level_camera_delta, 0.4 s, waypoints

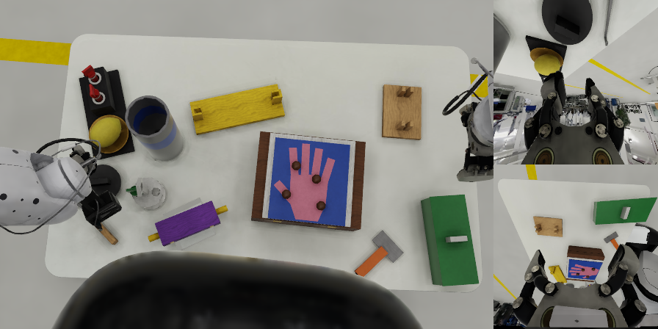R 409 850 212, 15 99 1, 2 0 -100, 123. L -365 972 203, -22 91 36, -84 1 -54, 37. Camera 1092, 0 98 20, 100 0 0

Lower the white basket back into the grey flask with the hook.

R500500500500500500500 L557552351493474495499
